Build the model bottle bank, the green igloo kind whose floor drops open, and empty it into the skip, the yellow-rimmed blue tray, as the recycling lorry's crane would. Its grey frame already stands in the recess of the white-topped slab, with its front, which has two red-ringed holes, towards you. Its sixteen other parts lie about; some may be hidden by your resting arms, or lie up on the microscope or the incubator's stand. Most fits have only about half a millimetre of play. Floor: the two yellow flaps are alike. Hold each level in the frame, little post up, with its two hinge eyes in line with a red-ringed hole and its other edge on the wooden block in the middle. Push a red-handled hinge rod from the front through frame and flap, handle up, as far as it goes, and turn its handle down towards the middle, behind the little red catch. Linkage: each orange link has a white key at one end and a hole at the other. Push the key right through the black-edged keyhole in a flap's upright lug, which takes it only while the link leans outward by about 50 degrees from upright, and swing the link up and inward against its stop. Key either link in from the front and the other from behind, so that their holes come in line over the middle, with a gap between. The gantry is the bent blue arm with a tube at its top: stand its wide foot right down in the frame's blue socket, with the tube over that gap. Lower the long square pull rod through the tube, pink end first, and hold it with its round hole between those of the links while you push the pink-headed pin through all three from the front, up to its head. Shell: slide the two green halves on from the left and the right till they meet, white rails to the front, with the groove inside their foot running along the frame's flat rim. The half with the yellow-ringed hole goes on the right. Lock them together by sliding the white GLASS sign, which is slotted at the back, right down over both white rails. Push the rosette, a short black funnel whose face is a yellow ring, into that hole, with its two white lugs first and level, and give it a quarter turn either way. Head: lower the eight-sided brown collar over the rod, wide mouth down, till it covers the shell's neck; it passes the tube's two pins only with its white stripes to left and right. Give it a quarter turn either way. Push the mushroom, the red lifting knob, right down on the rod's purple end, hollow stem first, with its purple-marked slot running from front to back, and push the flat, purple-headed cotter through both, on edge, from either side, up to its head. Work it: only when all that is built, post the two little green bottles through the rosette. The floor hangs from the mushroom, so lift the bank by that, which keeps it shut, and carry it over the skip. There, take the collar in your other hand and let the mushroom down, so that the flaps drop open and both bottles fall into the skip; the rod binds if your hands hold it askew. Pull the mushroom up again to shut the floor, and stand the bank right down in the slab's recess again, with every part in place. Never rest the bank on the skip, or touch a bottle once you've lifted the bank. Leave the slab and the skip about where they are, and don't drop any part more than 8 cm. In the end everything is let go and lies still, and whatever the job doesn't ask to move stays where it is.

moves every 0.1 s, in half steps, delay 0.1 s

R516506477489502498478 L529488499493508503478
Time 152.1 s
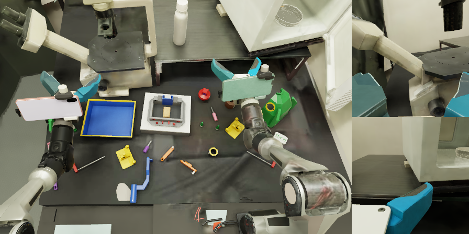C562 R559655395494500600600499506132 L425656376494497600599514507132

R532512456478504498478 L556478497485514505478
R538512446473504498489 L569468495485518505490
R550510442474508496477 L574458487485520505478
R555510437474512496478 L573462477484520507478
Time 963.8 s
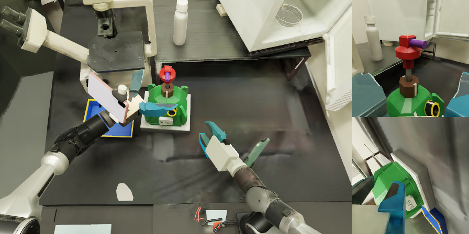C562 R535684340466548581472577443030 L498650361575503566566500425032

R487478502506496501500
R486474503506494501500
R485474502508494502500
R483474501508494502500
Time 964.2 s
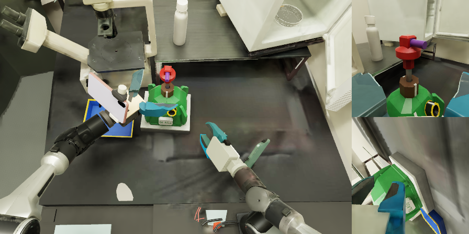C562 R536685340467549581472577442030 L498650361575503566566500425032

R481474500507494504500
R483476501505494503500
R483476501506494501500
R483476501506494501500
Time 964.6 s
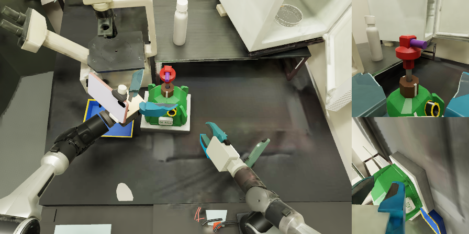C562 R536685340466549581473577442030 L498650361575503566566500425032

R483474501507494504500
R483474501507494504500
R483474501507496504500
R482476498505494503500
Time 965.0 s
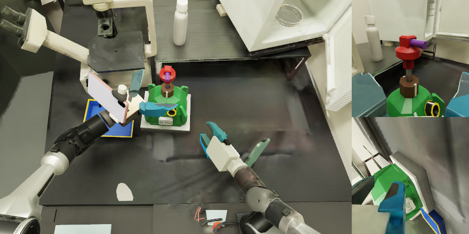C562 R536685340466548581472577442030 L498650361575503566566500425032

R484478499506496501500
R484476499506494501500
R483474501508494502500
R485472502508494502500
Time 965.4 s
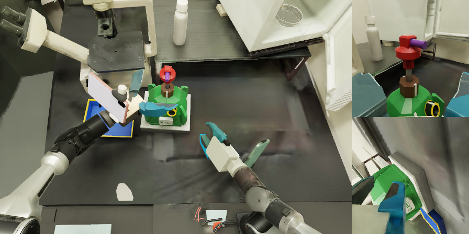C562 R535685340466549580472576442030 L498650361575503566566500425032

R483474501508494502500
R486476501506494501500
R484476499506494501500
R484476499506494501500
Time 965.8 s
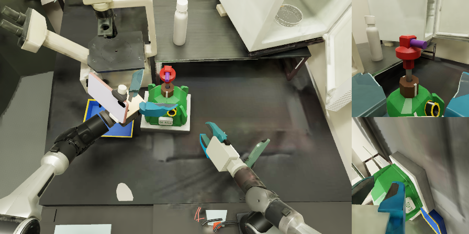C562 R536685340466549581472577442030 L498650361575503566566500425032

R483474501506494501500
R481474500507494504500
R481472500507494504500
R481472500507494504500
